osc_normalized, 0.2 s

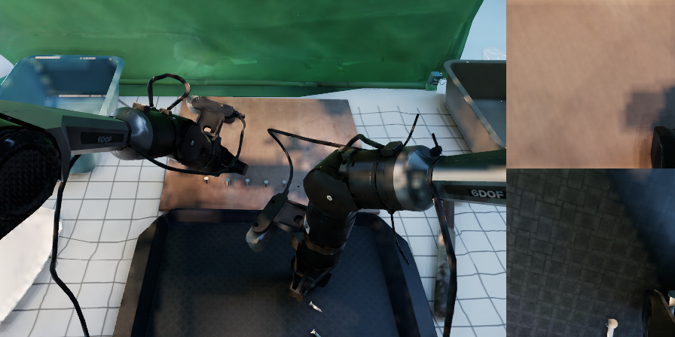R 247 -56 23, 0 0 -100, 85 -52 0, 19. L 471 91 28, 54 -23 -81, -41 -91 -1, 0. Camera 0 47 531, 67 -3 -74, -1 -100 3

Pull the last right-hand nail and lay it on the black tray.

[0.102, 0.002, 0.109, 0.110, -0.121, -0.087, 0.64, 0.000, 0.000, 0.000, 0.000, 0.000, 0.000, 1.00]
